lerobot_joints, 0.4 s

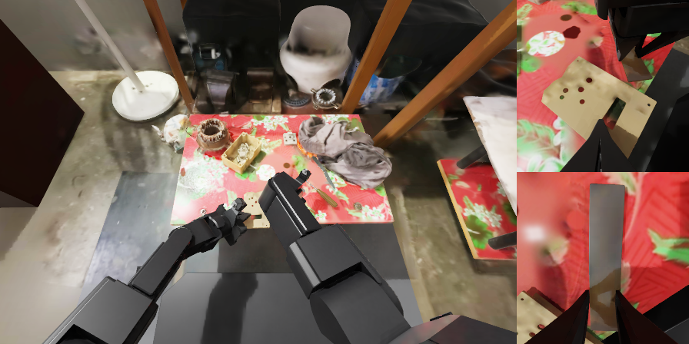R joints -15 -13 21 -57 -24 -63 50, 486 -56 13, 9 -7 -99, -67 -74 -1, 26. L joints 1 -14 -25 68 -2 -29 -5, 452 57 20, 49 -65 -58, -80 -60 -1, 0. Torso joints 208. Base. Camera 219 25 690, 50 0 -87, 0 -100 0
{"right_j1.pos": -15.3, "right_j2.pos": -12.7, "right_j3.pos": 21.1, "right_j4.pos": -57.4, "right_j5.pos": -24.1, "right_j6.pos": -63.3, "right_j7.pos": 50.4, "right_grip.pos": 26, "left_j1.pos": 0.9, "left_j2.pos": -13.5, "left_j3.pos": -25.4, "left_j4.pos": 68.4, "left_j5.pos": -2.4, "left_j6.pos": -29.5, "left_j7.pos": -5.2, "left_grip.pos": 0, "t1.pos": 208.3, "forward.pos": 0.0, "left.pos": 0.0, "turn_left.pos": 0.0}

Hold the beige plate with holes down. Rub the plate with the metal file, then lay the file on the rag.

{"right_j1.pos": -14.8, "right_j2.pos": -10.0, "right_j3.pos": 26.3, "right_j4.pos": -60.4, "right_j5.pos": -21.2, "right_j6.pos": -63.9, "right_j7.pos": 58.8, "right_grip.pos": 0, "left_j1.pos": 0.8, "left_j2.pos": -13.4, "left_j3.pos": -25.5, "left_j4.pos": 67.4, "left_j5.pos": -2.8, "left_j6.pos": -29.0, "left_j7.pos": -4.5, "left_grip.pos": 0, "t1.pos": 208.4, "forward.pos": 0.0, "left.pos": 0.0, "turn_left.pos": 0.0}
